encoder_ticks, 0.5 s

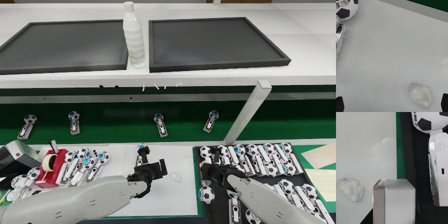R joints 2 -43 41 119 -90 -28 -55, 400 -113 136, 44 22 -87, -3 -96 -27, 28. L joints 28 56 -78 -121 100 -5 -56, 407 125 149, 56 -15 -82, 14 -95 27, 90. Torso joints -170. Base. Camera 160 59 862, 63 0 -78, 0 -100 0
2067,1561,2511,3398,1026,1732,1422,28,2372,2686,1164,674,3182,1991,1410,90,-170,0,0,2048

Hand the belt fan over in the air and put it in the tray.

2141,1486,2537,3470,1143,1754,1382,0,2366,2726,1121,688,3065,2001,1438,89,-170,0,0,2048
